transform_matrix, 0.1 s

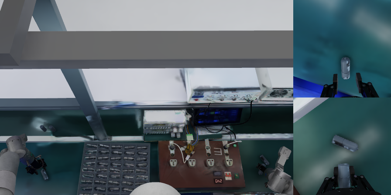R 316 -573 52, 41 -21 -89, -52 -85 -4, 21. L 299 558 63, -16 -6 -98, 54 -84 -4, 35. Camera 47 39 1351, 46 -1 -89, 0 -100 1
right matrix: 0.750 -0.521 0.406 0.316 -0.478 -0.853 -0.212 -0.573 0.457 -0.035 -0.889 0.052; gripper: 0.021
left matrix: 0.824 0.543 -0.163 0.299 0.541 -0.839 -0.061 0.558 -0.170 -0.038 -0.985 0.063; gripper: 0.035

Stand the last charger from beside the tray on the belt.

right matrix: 0.751 -0.520 0.406 0.316 -0.476 -0.853 -0.213 -0.573 0.457 -0.034 -0.889 0.052; gripper: 0.008
left matrix: 0.822 0.545 -0.167 0.298 0.543 -0.837 -0.060 0.558 -0.173 -0.041 -0.984 0.061; gripper: 0.036
